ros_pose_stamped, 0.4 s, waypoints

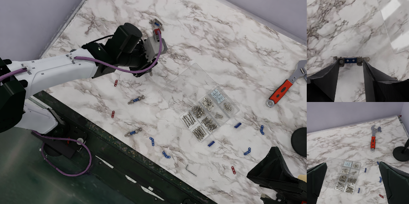R 238 -249 402, 98 -4 -17, -6 -98 -17, 87. L 369 151 64, 53 -44 -72, -63 -78 1, 38. Camera 149 -12 770, 15 10 -98, 52 -85 -1
right_pose: {position: {x: 0.2384, y: -0.2493, z: 0.4022}, orientation: {x: -0.761, y: 0.078, z: -0.642, w: 0.042}}
right_gripper: {position: 0.0870}
left_pose: {position: {x: 0.3688, y: 0.1506, z: 0.0637}, orientation: {x: 0.875, y: -0.309, z: 0.350, w: 0.128}}
left_gripper: {position: 0.0385}

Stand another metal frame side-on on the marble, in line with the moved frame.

right_pose: {position: {x: 0.2384, y: -0.2493, z: 0.4023}, orientation: {x: -0.761, y: 0.078, z: -0.643, w: 0.043}}
left_pose: {position: {x: 0.4255, y: 0.1262, z: 0.0907}, orientation: {x: 0.907, y: -0.194, z: 0.365, w: 0.080}}
left_gripper: {position: 0.0000}
